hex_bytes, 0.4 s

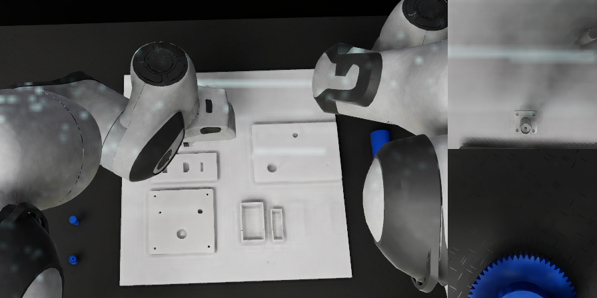R 272 975 435, 0 100 0, 100 0 6, 32. L -81 950 341, -1 100 -1, 100 1 6, 25. Camera 1006, 0 95 33, 100 0 0

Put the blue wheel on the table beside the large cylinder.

801800816800800800ABD81F7FC892800800800A64
